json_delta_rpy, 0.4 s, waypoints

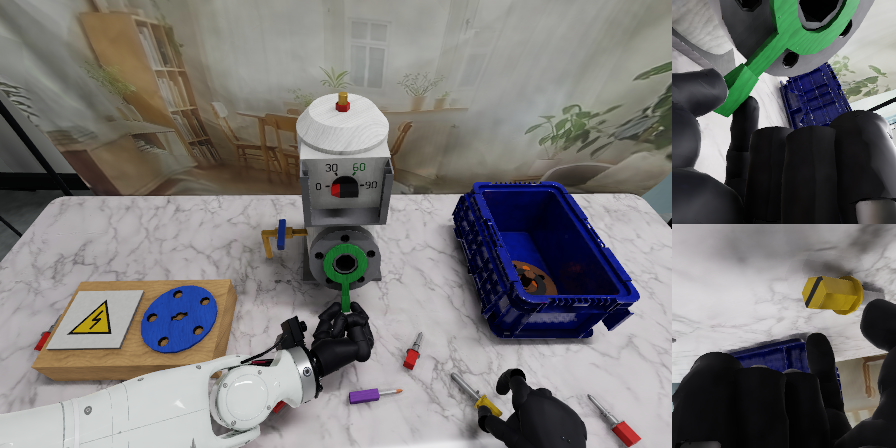R 323 -260 46, 52 44 -74, -65 76 0, 31, tips -18 -136 198, -6 -171 192, -30 -138 95, -13 -136 83, 2 -128 80. L 482 -29 57, 97 6 -24, 8 -100 5, 14, tips -26 156 182, -17 166 176, -29 139 86, -18 136 76, 1 130 70. Camera 166 -11 624, 68 0 -73, 0 -100 0

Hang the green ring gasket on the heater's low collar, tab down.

{"right": {"position": {"x": -3.0, "y": -0.6, "z": -26.9}, "rotation": {"roll": -0.1, "pitch": 0.1, "yaw": -3.8}, "thumb": {"thumb_x": 0.3, "thumb_y": -0.2, "thumb_z": -0.1}, "index": {"index_x": 0.1, "index_y": 0.3, "index_z": -0.2}}, "left": {"position": {"x": 5.1, "y": 0.7, "z": -3.8}, "rotation": {"roll": 0.4, "pitch": -3.1, "yaw": -0.1}, "grip": 0.29, "thumb": {"thumb_x": -4.4, "thumb_y": -4.5, "thumb_z": 2.7}, "index": {"index_x": -3.1, "index_y": 5.7, "index_z": 3.5}}}
